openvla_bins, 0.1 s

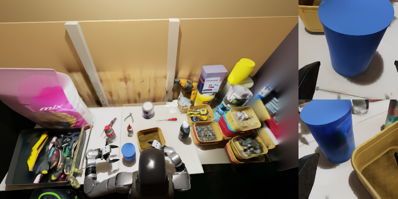R -17 339 910, -89 1 46, 34 -65 68, 82. L -217 370 907, 85 14 50, 24 74 -63, 82. Camera 1065, 1 -62 -78

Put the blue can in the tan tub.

117 132 127 132 130 121 255 128 128 128 128 129 127 255
